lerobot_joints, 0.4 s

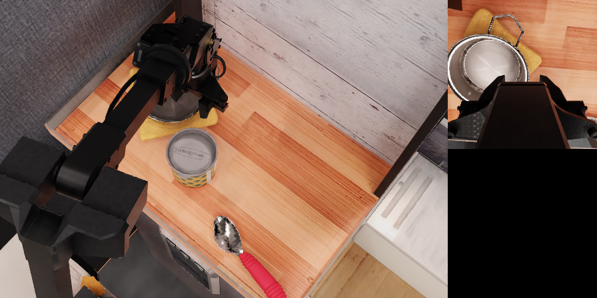R joints 19 21 10 4 61 12, 328 116 68, -2 0 -100, 7 -100 0, 39. Camera 88 -131 777, 28 23 -93, 63 -78 0
{"j1.pos": 18.6, "j2.pos": 20.6, "j3.pos": 10.2, "j4.pos": 4.3, "j5.pos": 61.0, "j6.pos": 11.5, "grip.pos": 69}

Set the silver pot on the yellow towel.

{"j1.pos": 18.6, "j2.pos": 17.9, "j3.pos": 8.4, "j4.pos": 3.9, "j5.pos": 64.2, "j6.pos": 12.9, "grip.pos": 72}
